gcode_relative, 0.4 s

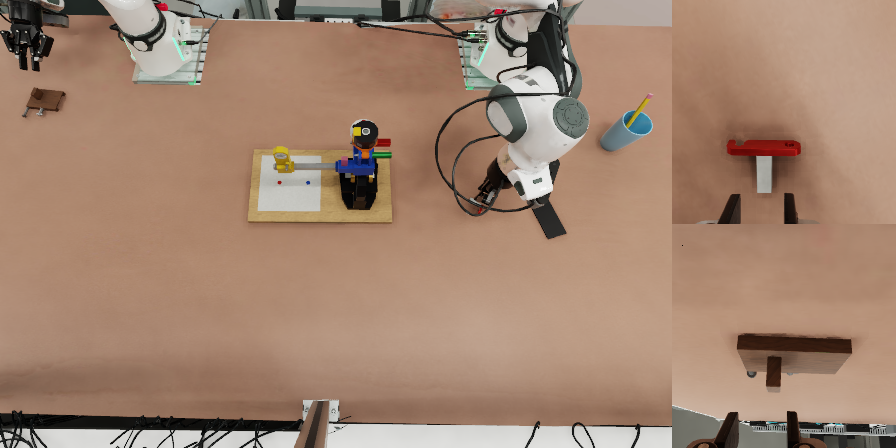R 74 -881 76, 85 -9 -51, 9 100 -2, 33. L 456 402 67, -3 -4 -100, 90 -44 -1, 30. Camera 840 27 936, -32 0 -95, -1 100 0

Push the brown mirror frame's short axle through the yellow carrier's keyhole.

T1 G91 G1 X0.4 Y-0.2 Z-1.0 A0.1 B0.0 C-0.2 S33.5
T2 G91 G1 X0.0 Y0.0 Z0.0 A0.0 B0.0 C0.0 S30.1
